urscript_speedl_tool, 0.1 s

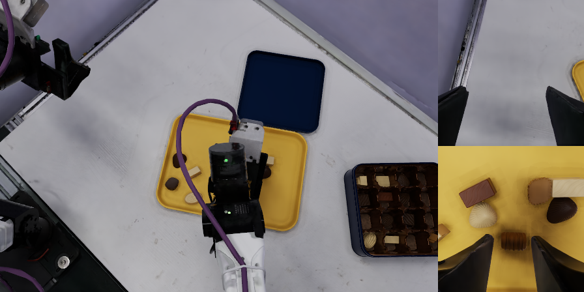R 23 725 144, 11 82 57, 98 0 -20, 42. L -282 539 324, 44 51 73, 86 0 -52, 86. Camera 762, -2 96 28, 100 2 0

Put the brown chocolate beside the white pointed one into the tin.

speedl(in_tool([0.000, 0.000, 0.000, 0.00, 0.00, 0.00]), a=5) # right
rq_move(132) # right
speedl(in_tool([0.000, 0.000, 0.000, 0.00, 0.00, 0.00]), a=5) # left
rq_move(0) # left
